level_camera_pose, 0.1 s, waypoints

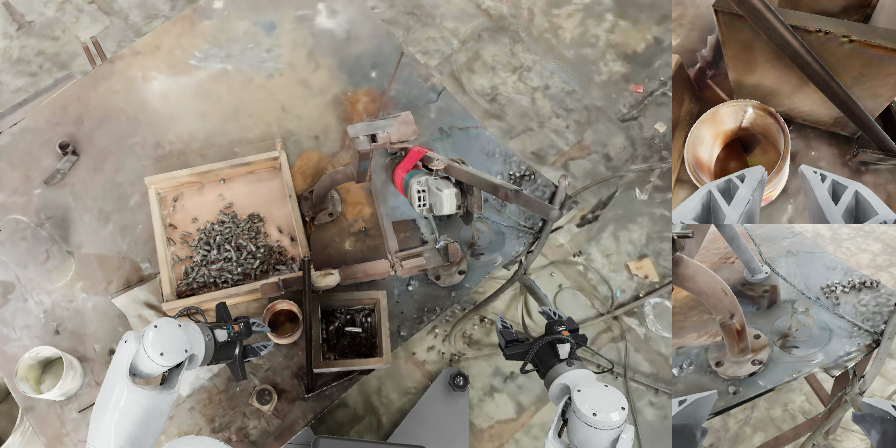R 371 1100 248, -16 59 79, 98 4 18, 79. L -114 1163 220, 64 73 22, 32 1 -95, 18. Camera 1267, 2 93 37, 100 -2 0
R593775312484559579598504518079 L471791305564573522532501405018

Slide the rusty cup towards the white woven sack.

L473792305564574519528500404017
